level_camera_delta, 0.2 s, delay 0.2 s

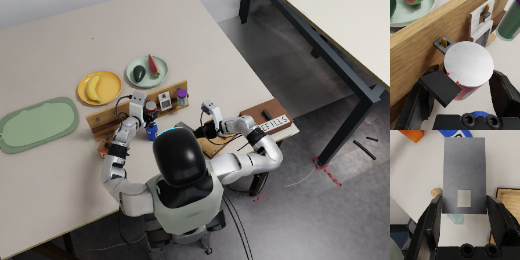R 1 1003 622, -83 54 13, 45 52 72, 46. L -168 995 728, 37 46 81, 91 -1 -41, 52. Camera 1104, 0 84 54, 100 -1 0

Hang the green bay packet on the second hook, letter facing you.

R500500500500500500454 L495494485499500501501
